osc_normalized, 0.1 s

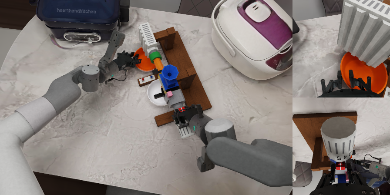R 382 -55 229, 44 24 -86, -47 88 0, 26. L 635 156 60, 73 -44 -53, -41 -89 18, 16. Camera 178 29 949, 30 5 -95, 16 -99 0

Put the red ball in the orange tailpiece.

[-0.012, -0.009, 0.035, 0.000, 0.000, 0.000, 0.28, -0.119, -0.017, 0.051, 0.044, -0.047, -0.096, 0.42]
